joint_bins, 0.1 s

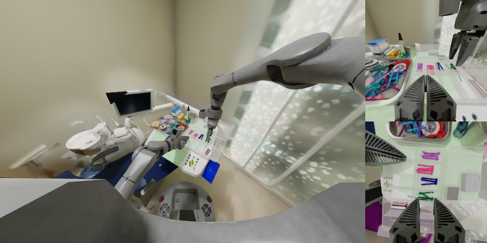R joints 19 -18 -132 -69 79 -54 34, 323 -167 49, 0 0 -100, 87 -50 0, 47. L joints 92 14 17 -116 -3 41 -18, 323 -8 34, 72 -52 -47, -58 -81 1, 2. Base. Camera -222 25 586, 81 1 -59, 1 -100 0

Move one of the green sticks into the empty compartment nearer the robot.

127 128 128 128 128 128 127 101 128 128 128 128 128 128 128 1 128 128 128
